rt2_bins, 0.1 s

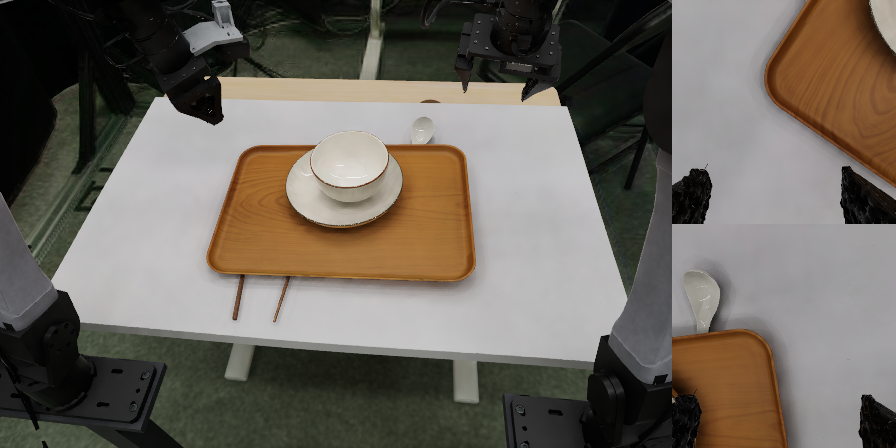R 408 -199 161, 27 3 -96, -15 -99 -7, 77. L 380 213 142, 19 -20 -96, -81 -58 -4, 66. Camera -167 -67 560, 62 12 -78, 11 -99 -6

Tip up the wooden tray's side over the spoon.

0 134 134 122 129 130 125 61 133 122 122 129 129 118 101
